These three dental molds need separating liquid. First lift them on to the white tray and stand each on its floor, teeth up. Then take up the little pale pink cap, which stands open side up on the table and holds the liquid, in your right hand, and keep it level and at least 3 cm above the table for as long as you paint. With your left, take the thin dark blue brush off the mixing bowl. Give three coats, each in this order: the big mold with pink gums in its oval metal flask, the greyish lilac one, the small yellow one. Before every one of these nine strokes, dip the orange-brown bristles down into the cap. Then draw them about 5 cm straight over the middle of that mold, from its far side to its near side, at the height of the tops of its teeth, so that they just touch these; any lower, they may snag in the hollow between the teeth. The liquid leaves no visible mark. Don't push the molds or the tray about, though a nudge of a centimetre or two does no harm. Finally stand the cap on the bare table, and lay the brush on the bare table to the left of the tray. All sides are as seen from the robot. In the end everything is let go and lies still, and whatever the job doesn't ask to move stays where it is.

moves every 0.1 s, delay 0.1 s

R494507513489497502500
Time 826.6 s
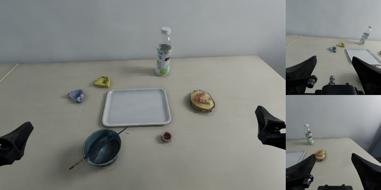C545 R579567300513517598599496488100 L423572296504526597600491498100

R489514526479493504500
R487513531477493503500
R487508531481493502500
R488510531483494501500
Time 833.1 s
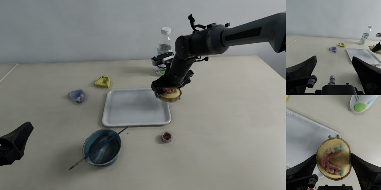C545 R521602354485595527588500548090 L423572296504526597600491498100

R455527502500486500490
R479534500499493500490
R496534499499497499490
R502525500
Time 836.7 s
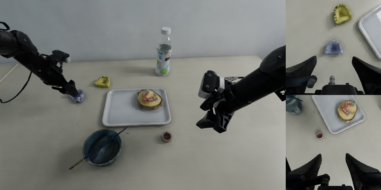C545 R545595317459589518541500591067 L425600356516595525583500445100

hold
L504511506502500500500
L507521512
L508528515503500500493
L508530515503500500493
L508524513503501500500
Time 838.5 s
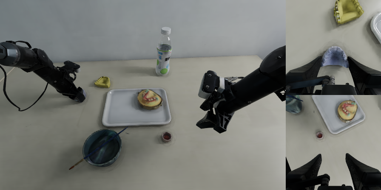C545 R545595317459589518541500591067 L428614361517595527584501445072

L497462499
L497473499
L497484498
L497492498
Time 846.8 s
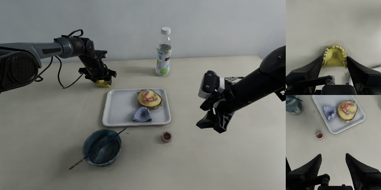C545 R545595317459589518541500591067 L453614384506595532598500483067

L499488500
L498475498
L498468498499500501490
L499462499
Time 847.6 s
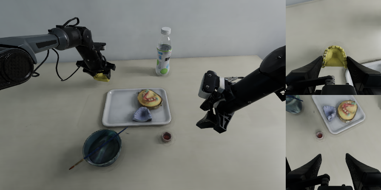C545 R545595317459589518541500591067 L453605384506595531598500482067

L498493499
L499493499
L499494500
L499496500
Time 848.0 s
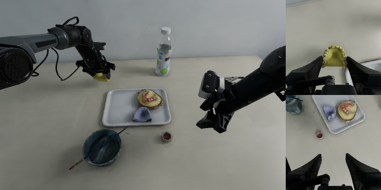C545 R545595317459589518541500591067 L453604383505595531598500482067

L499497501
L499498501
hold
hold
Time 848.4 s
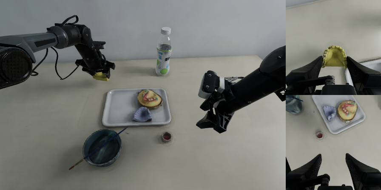C545 R545595317459589518541500591067 L453604383505595531598500482067

hold
L506501488500496500490
L513503476500493501490
L522504459500492500490
L531505448501493499490
L534504442501494498490
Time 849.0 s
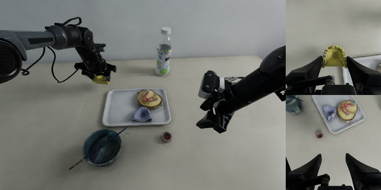C545 R545595317459589518541500591067 L457603372501595531600502491067

L533503440501494498490
L532503440501495498490
L532503440500496499490
L531505440
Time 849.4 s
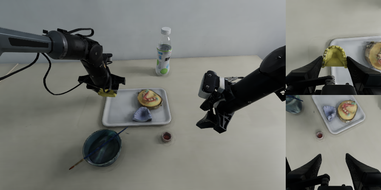C545 R545595317459589518541500591067 L467602351500595531600501497067

L531506439500499499490
L523521453
L515534467499499499490
L507536483
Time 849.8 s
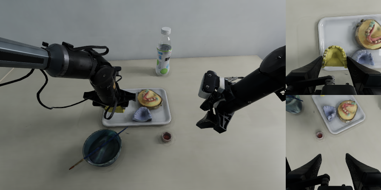C545 R545595317459589518541500591067 L475604336500595532600501497067

L502532492
L500526495
L500522496
L499518496
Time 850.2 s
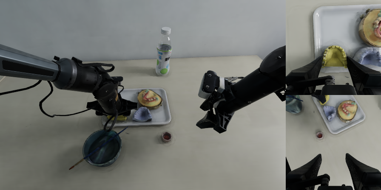C545 R545595317459589518541500591067 L475612334500595532600500499067

L499515496
L499512495
L499511495
L499512494498500501514
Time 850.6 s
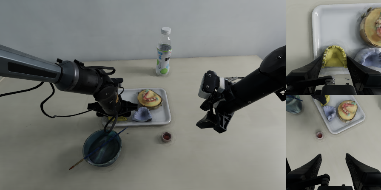C545 R545595317459589518541500591067 L476613334500595533600500499067

L499512494498500501510
L498511494498500501505
L499506496
L500502499
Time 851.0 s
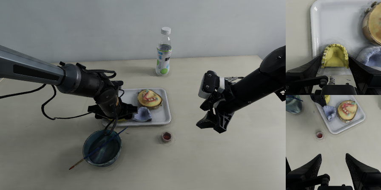C545 R545595317459589518541500591067 L475615333500595532600500499077

hold
L498486493
L497471487498499500500
L496457477497505502495
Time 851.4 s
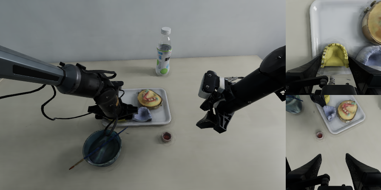C545 R545595317459589518541500591067 L475614332500595532600500498077

L496450470497511503495
L496456462495520505489
L495464457493525506491
R488504498501501499500 L494474454490529507487
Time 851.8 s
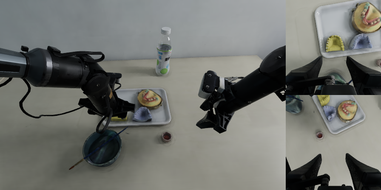C545 R545595317459589518541500591067 L474600323501596528599504484066

R476508495502502499500 L494479453489531507491
R459516488501500499500 L494484453488532506488
R449521485499498499500 L494486453488533505491
R453518485500500500500 L495489458487532503489
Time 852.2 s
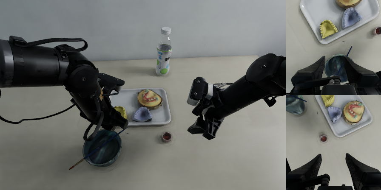C545 R536598314460590517540500592067 L472593309501599517587507451050

R462513487 L496491463487531502492
R478506493502503501500 L498493475491520501500
R490502499502503501500 L499495486495510500500
R496500502 L500496493498503499500
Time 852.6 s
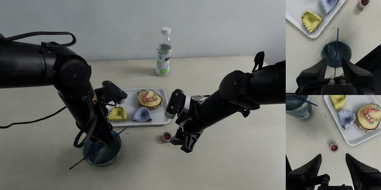C545 R525603309460590516539501592067 L471591300502600505568502427041

R498499502 L501496495
R499499502 L501496495
R499499502 L501496496
R499499502 L501497497
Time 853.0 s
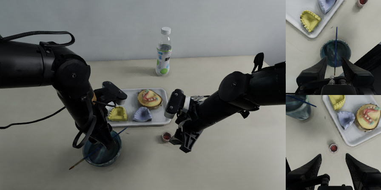C545 R525603309460590517541500591067 L471591299502600504568502427041

L500498498
hold
hold
hold
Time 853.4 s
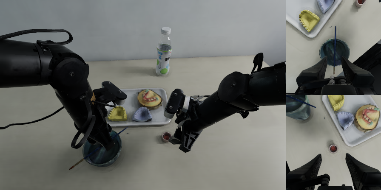C545 R525603309460590518541500591067 L471590298503600503567501426041

hold
R492505505
R485511509501499501500
R486519508501499501481
R489523506501499501481
R493522505501499500492
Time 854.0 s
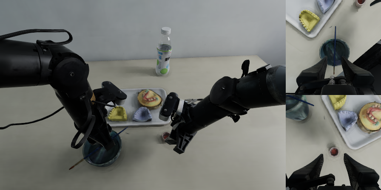C545 R522608310460590517541501591053 L471590298503600503567501426041

R495522503
R497518501
R498514500
R499508500500499500474
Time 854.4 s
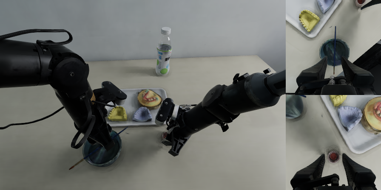C545 R520615312460590518541500591049 L471590298503600503567501426041

R500504499500499500474
R500502499500499500488
R500502498500499500493
R501502498499499500493
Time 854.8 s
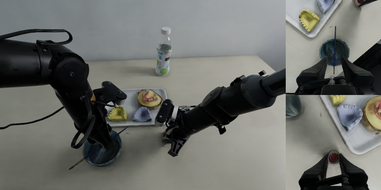C545 R520615312460590519541499591030 L471590298503600503567501426041

R501502498499499500493
R500488500500497500490
R498475500500494501490
R498468500499498501504
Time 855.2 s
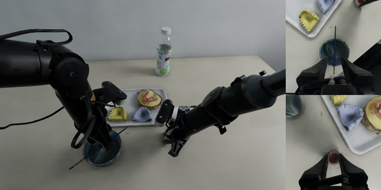C545 R520614311460590518540500592030 L471590298503600503567501426041

R499464502500502501500
R500474502500504500490
R500484503
R498491503501501501504
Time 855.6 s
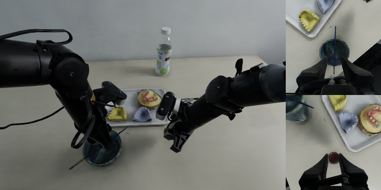C545 R520607311460590517541501591030 L471590298503600503567501426041

R497492503
R497492504502499501490
R497492504
R497493503502499501504
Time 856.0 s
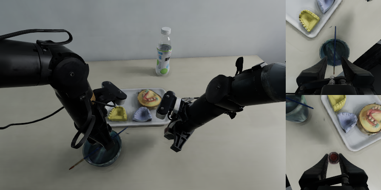C545 R520606311460590517541501591030 L471590298503600503567501426041

R498496502
R499498501501500500490
hold
R500499501500500500504
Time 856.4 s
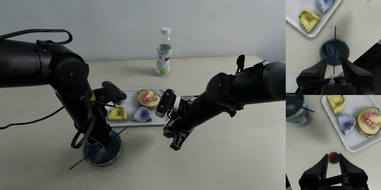C545 R520605311460590518541500591030 L471590298503600503567501426041

hold
R500500500500500500490
hold
R501500500500500500504
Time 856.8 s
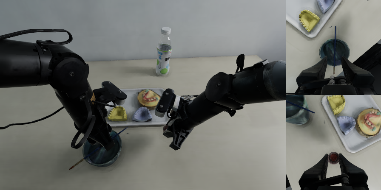C545 R520605312460590518541500591030 L471590298503600503567501426041

R505502516500497500500
R509503532499493499490
R512503549499489499490 L511501510
R513503556499488499504 L522502520500500501500
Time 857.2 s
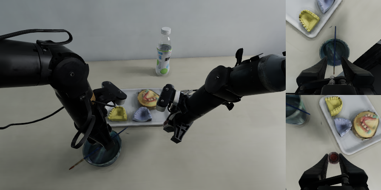C545 R521604318459590516537500593030 L471590298503600504567501426041

R514503557500486499500 L531506528499500503500
R514504556499485499490 L533510530498500504500
R511502548499484499490 L526519524496500507482
R508499541500484499504 L518527518495500508482
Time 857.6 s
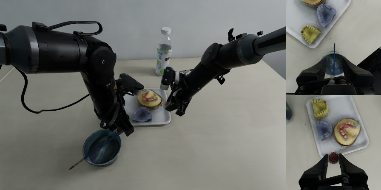C545 R524604339457589511522499597030 L482591307502600502567501426036

R505501522499489499500 L507528509495500508491
R504503508498494500490 L501525503495500507500
R503505499498497500490 L498518501497500506500
R502506498498499500504 L498514500498500505500
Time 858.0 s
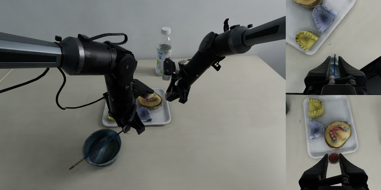C545 R525603347456589506511498599030 L485600311495600496567501426023

R502505499 L498509500499500504478
R502505499498500500490 L498506500499500503478
R502504499 L498504500500500502492
R501502500500500500504 L498504500
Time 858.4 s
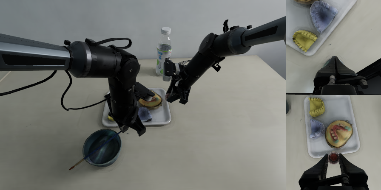C545 R525604347456590505510499599030 L485601311493600495567501426002

L498504501
R500500500500500500490 L498504501
L499503500
R500500500500500500504 L499503500
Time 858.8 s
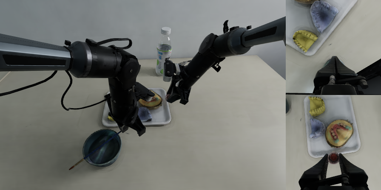C545 R526604347456590505510500599030 L485601311493600496567502426002

L500493501502500498499
R500500500500500500490 L500483502504499494499
L500474499505500492499
R500500500500500500504 L501466495505500491499
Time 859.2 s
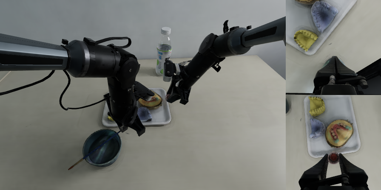C545 R526604347456590505510500599030 L485599310494600497567502426002

L501475497504500493499
R500500500500500500490 L501486497502500496499
L500495498
R500500500500500500504 L500497498
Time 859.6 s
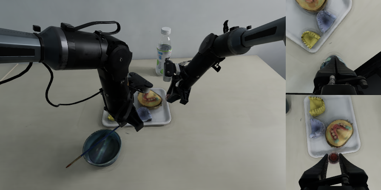C545 R526604347456590505510500599030 L485592310499600502567502426002

L500497498
R500500500500500500490 L500497498
L500497498
R500500500500500500504 L500498499
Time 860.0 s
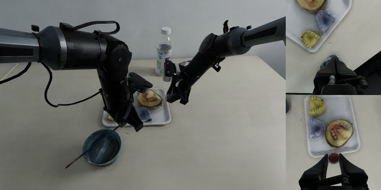C545 R526604347456590505510500599030 L485592309499600502567502426002

hold
R500500500500500500490
hold
R500500500500500500504
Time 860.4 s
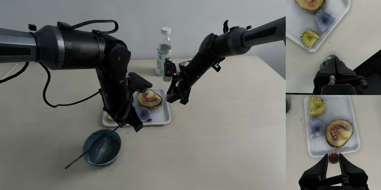C545 R526604347456590505510500599030 L485592309500600501567501426002

L493498507500483498499
R500500500500500500490 L485496514501466496499
L478495521501451495499
R500500500500500500504 L475495525501446495499
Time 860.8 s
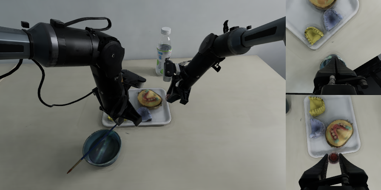C545 R526604347456590505510500599030 L481591313502600502585500447002

L474497526499444496499
R500500500500500500490 L473499526498443497499
L473500525496442498499
R500500500500500500504 L473502525495441498499
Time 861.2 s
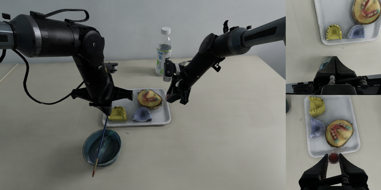C545 R526604347456590505510500599030 L473590320503600503600497501002

L473504525495440499499
R500500500500500500490 L473507524494439499499
L473509524493438499499
R500500500500500500504 L473510524493438500499
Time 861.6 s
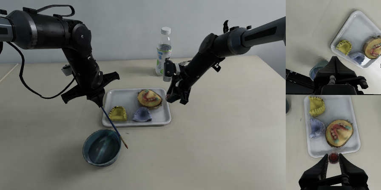C545 R526604347456590505510500599030 L464591329503600502577497564002

L472512524492439501499
R500500500500500500490 L472514523491439501499
L472519523490444502499
R500500500500500500504 L473524522489448502499
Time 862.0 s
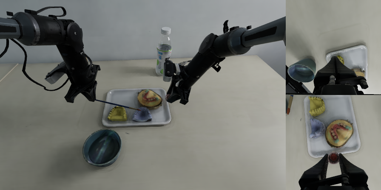C545 R526604347456590505510500599030 L454594338503600496518503598002

L481535515491463502499
R500500500500500500490 L489544508494476501499
L497541503497489501499
R500500500500500500504 L501534501499496500499
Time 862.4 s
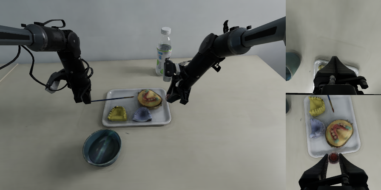C545 R526604347456590505510500599030 L448605343503599489478511597002

L502525500
R500500500500500500490 L502519498
L502512498
R500500500500500500504 L501508498
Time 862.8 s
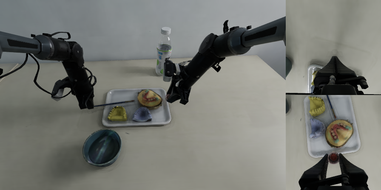C545 R526604347456590505510500599030 L448612344504599490476511596002

L501506498499500501519
R500500500500500500490 L501506498498500501519
L501506498498500501512
R500500500500500500504 L500506497
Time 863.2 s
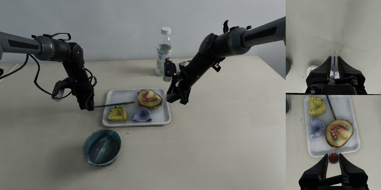C545 R526604347456590505510500599030 L448613344504599490476511596020

L500503498
R500500500500500500490 L501501499
L499486502509509505500
R500500500500500500504 L497471504518519509500
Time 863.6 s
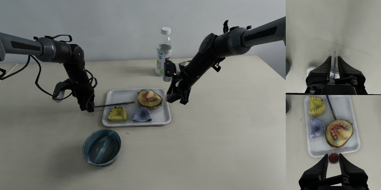C545 R526604347456590505510500599030 L448614343503599489476511596020

L496473505522532513500
R500500500500500500490 L496481507523540516500
L496490506522549518506
R500500501500500500504 L496493505521555519506
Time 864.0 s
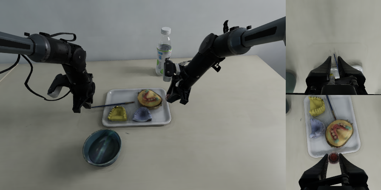C545 R526604347456590505510500599030 L447607343488598514516488598023

L496492506520560518505
R500500500500500500490 L496491507519562517500
L499491506519565517500
R500500500500500500504 L501491505519566517500
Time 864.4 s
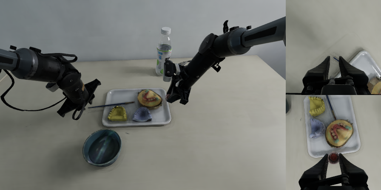C545 R526604347456590505510500599030 L445607342489592538570480569027

L502491504520567517505
R500500500500500500490 L502491503520567516505
L504493501522566515505
R500500500500500500504 L505496499523566514500
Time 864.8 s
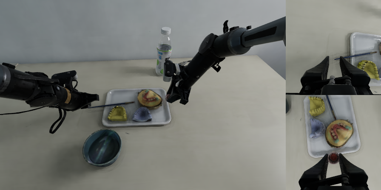C545 R526604347456590505510500599030 L444607342510583556599489499032

L505493499527564512500
R500500500500500500490 L505493499529562510500
L505493497531559507505
R500500500500500500504 L504491497532557504505
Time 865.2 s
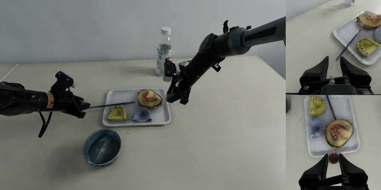C545 R526604347456590505510500599030 L444606342543570558575509434035

L504488498534554498500
R500500500500500500490 L504486497534552494500
L503488496523535495500
R500500500500500500504 L503491496513518496500
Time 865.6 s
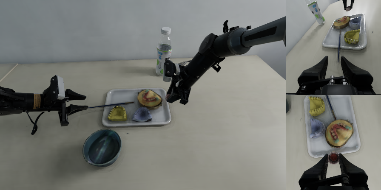C545 R526604347456590505510500599030 L444604343577548542524539411038

L502494497505506498500
R500500500500500500490 L501495499503502498500
L501496500
R500500500500500500504 L501496500
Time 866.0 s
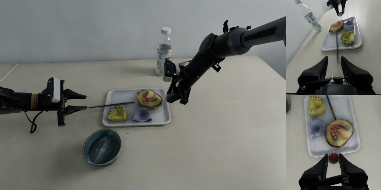C545 R526604347456590505510500599030 L445604342579546539520542411038

L500497500
R500500500500500500490 L499498501
hold
R500500500500500500504
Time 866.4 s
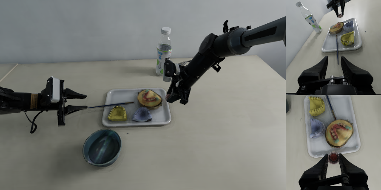C545 R526604347456590505510500599030 L445603342580545539520542412038

hold
R500500500500500500490
L509513503489500499482
R500500500500500500504 L518527506479499498482
